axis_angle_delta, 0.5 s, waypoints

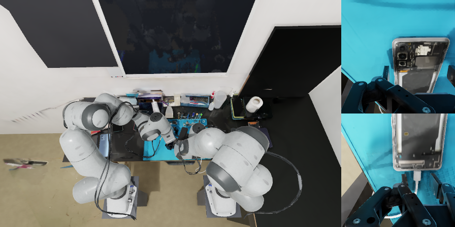R 253 -149 18, 0 0 -100, 93 -36 0, 38. L 294 -35 12, -12 -32 -94, 93 -37 0, 87. Camera -93 -15 1203, 46 1 -89, -1 -100 -2

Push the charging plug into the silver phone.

right position: -0.3 -0.4 5.8; rotation: 0.65 -0.61 0.45 0.5; gripper: 3.9
left position: 0.8 2.0 5.4; rotation: 0.53 0.17 -0.83 0.2; gripper: 8.8
